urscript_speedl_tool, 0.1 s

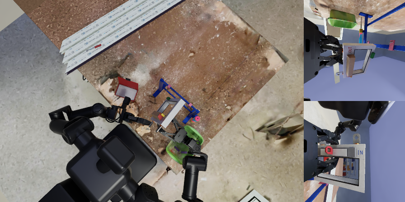R 52 1131 103, -78 -15 61, 62 -2 78, 54. L -8 1214 90, 94 -20 -26, -18 -98 9, 28. Camera 1492, 0 98 18, 100 0 0

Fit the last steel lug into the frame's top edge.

speedl(in_tool([0.015, -0.002, 0.046, 0.00, -0.52, 0.05]), a=5) # right
rq_move(222) # right
speedl(in_tool([-0.003, 0.008, -0.005, 0.52, -0.02, 0.19]), a=5) # left
rq_move(255) # left
